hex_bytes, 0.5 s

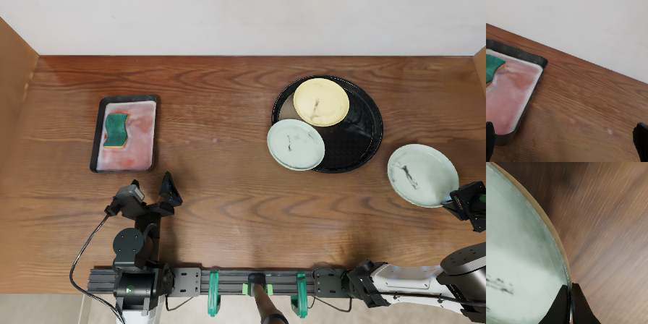R 528 684 131, -10 96 26, 40 27 -87, 3. L -229 629 179, -9 14 99, 94 -31 13, 92. Camera 789, 0 94 34, 100 0 0

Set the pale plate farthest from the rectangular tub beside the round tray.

85A92CA0781F805819FFF800800800800800800000
